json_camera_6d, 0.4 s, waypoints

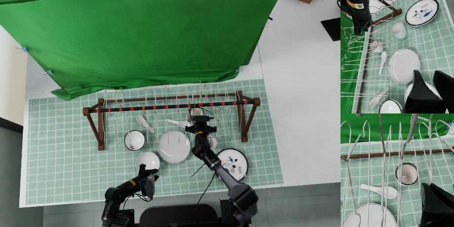R 148 37 1360, 7 -48 88, 100 1 -8, 2. L -66 272 1253, 66 -23 71, 5 96 26, 25. Camera 1524, 0 -24 -97
{"right": {"position": [0.148, 0.037, 1.360], "rotation": [-0.029, -0.878, -0.478, 0.997, 0.010, -0.079], "gripper": 0.002}, "left": {"position": [-0.066, 0.272, 1.253], "rotation": [0.748, 0.139, -0.649, 0.048, 0.964, 0.262], "gripper": 0.025}}

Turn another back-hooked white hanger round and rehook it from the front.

{"right": {"position": [0.162, 0.053, 1.397], "rotation": [-0.158, -0.875, -0.457, 0.978, -0.074, -0.197], "gripper": 0.000}, "left": {"position": [-0.066, 0.272, 1.253], "rotation": [0.747, 0.139, -0.650, 0.048, 0.964, 0.262], "gripper": 0.026}}
